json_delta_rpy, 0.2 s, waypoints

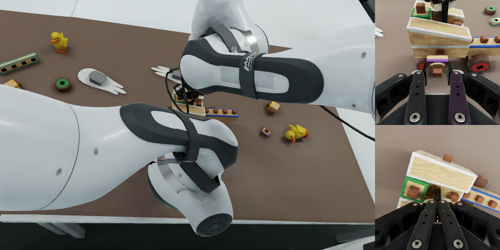R 459 -105 129, 0 0 -100, 41 -91 0, 0. L 379 -100 90, 86 5 -51, 5 -100 -1, 31. Camera 8 11 714, 52 -15 -84, -2 -99 16

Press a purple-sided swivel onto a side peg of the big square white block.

{"right": {"position": {"x": 5.8, "y": -1.3, "z": -30.0}, "rotation": {"roll": -0.4, "pitch": 1.8, "yaw": 0.2}}, "left": {"position": {"x": 9.1, "y": -4.5, "z": -0.7}, "rotation": {"roll": -0.2, "pitch": 0.5, "yaw": -0.7}, "grip": 0.00}}
